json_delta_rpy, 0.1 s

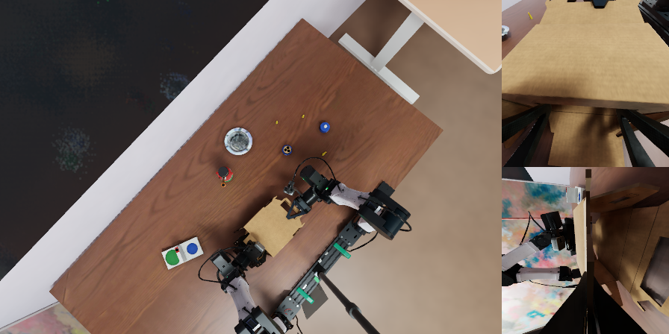R 239 -82 95, 11 95 -28, -2 -28 -96, 3. L 263 79 42, 1 -83 -56, -100 1 -3, 87. Camera 358 -5 1345, 10 -9 -99, -75 -66 -1

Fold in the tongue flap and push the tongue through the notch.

{"right": {"grip": 0.00}, "left": {"position": {"x": 1.0, "y": 3.0, "z": -0.2}, "rotation": {"roll": 0.0, "pitch": -0.2, "yaw": 0.0}}}
